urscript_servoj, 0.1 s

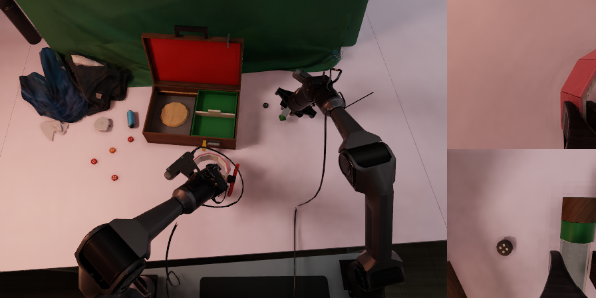R joints 10 136 -112 8 54 40, 533 -184 36, 30 14 -94, -53 -80 -28, 27. L joints -43 98 -60 26 59 -99, 270 139 79, 28 25 -93, 65 -76 -1, 8. Camera -2 56 903, 42 -1 -91, -7 -100 -2
servoj([0.1809, 2.3652, -1.9614, 0.1387, 0.9369, 0.6948]) # right
rq_move(185) # right
servoj([-0.7543, 1.7059, -1.0433, 0.4576, 1.0362, -1.7354]) # left
rq_move(234) # left

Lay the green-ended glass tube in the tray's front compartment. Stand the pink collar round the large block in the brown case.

servoj([0.1810, 2.3475, -1.9630, 0.1314, 0.9526, 0.7069]) # right
rq_move(206) # right
servoj([-0.6614, 1.6155, -1.0716, 0.4548, 1.0498, -1.4930]) # left
rq_move(255) # left
